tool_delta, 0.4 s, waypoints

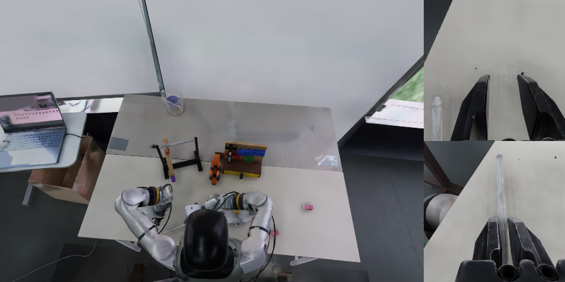R -106 1097 242, -72 61 -32, -34 9 94, 8. L -243 1092 260, -31 94 -15, -42 1 91, 23. Camera 1136, 0 86 51, 100 0 0

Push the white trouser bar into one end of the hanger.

R486467450493511523492 L489497494505500489501
